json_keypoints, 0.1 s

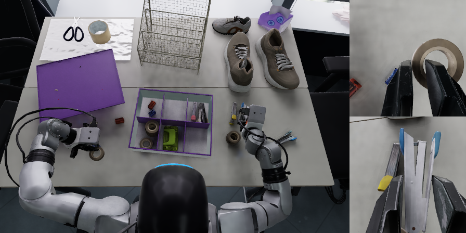R 351 -259 75, 79 -9 -61, -15 -99 -4, 25. L 231 266 76, -3 -47 -88, -100 3 2, 11. Camera -2 7 851, 41 -1 -91, 1 -100 1
{"right": {"points": [256.3, -248.0, 147.6, 354.5, -237.2, 75.8, 347.9, -281.3, 74.0]}, "left": {"points": [234.7, 322.9, 181.6, 215.7, 266.8, 76.1, 246.5, 266.0, 75.5]}}

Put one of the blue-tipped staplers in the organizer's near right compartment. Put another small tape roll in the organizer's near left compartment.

{"right": {"points": [242.5, -224.0, 151.0, 339.0, -221.9, 78.9, 336.3, -241.7, 77.5]}, "left": {"points": [245.2, 302.1, 182.2, 231.2, 245.5, 76.8, 251.2, 245.6, 76.1]}}
